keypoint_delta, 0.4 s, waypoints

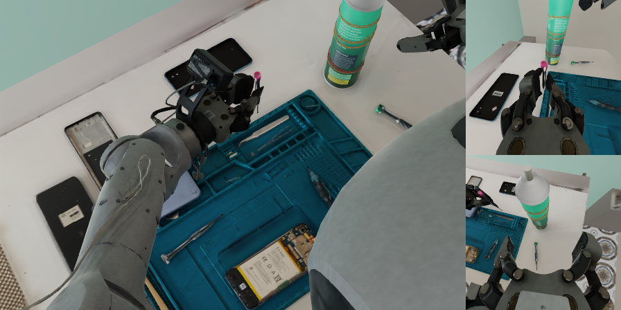R 293 660 603, -62 59 52, 65 0 76, 121. L 36 750 536, 71 11 70, 70 -4 -71, 7. Camera 858, 0 88 48, 100 0 0

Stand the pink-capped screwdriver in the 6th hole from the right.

L501508490495497505501497499
